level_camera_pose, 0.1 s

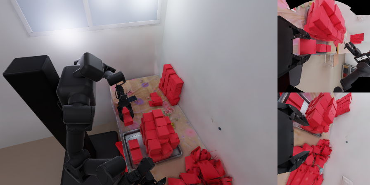R 119 852 260, 68 58 44, 55 -1 -84, 108. L -84 897 614, 26 65 -72, -93 -2 -36, 62. Camera 1056, 0 70 71, 100 0 0
R530713315568558544555499416108 L479724403526565428407498464062

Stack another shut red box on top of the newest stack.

L484724387523564427405500469060
